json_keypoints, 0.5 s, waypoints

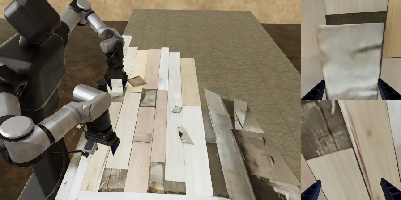R 314 -195 96, 0 0 -100, -96 27 0, 77. L 257 350 39, 0 0 -100, 100 2 0, 69. Camera 565 -887 875, -7 80 -59, 100 8 -1
{"right": {"points": [313.4, -194.3, 215.8, 360.2, -207.9, 96.0, 267.2, -181.4, 95.6]}, "left": {"points": [256.8, 349.5, 159.4, 302.1, 350.4, 39.6, 212.7, 348.6, 39.2]}}

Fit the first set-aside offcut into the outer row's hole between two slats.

{"right": {"points": [313.6, -194.3, 215.6, 359.9, -207.7, 95.7, 267.9, -181.5, 95.4]}, "left": {"points": [263.4, 354.9, 142.1, 303.1, 355.7, 22.3, 224.5, 354.2, 22.0]}}
